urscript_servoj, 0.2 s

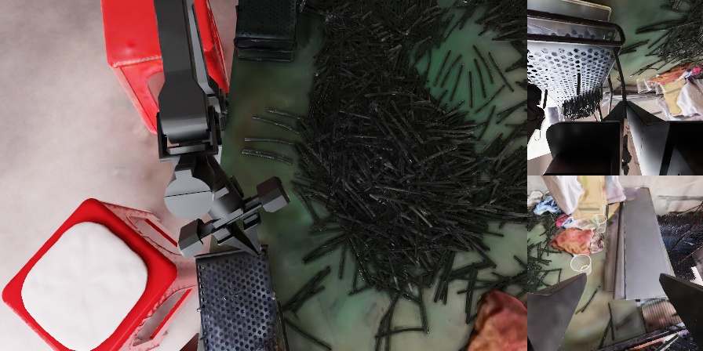R joints -1 70 73 -44 0 0, 352 -335 267, 75 -2 -66, -2 -100 1, 86. L joints -77 63 44 -21 -23 178, 137 25 174, 53 -61 -59, 83 52 22, 2. Camera 153 -1 747, -2 26 -97, 100 9 0
servoj([-0.0109, 1.2233, 1.2763, -0.7720, 0.0047, -0.0021]) # right
rq_move(0) # right
servoj([-1.3475, 1.0988, 0.7730, -0.3643, -0.3987, 3.1027]) # left
rq_move(250) # left

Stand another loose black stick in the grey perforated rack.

servoj([-1.3463, 1.0995, 0.7547, -0.3458, -0.3961, 3.1087]) # left
rq_move(255) # left
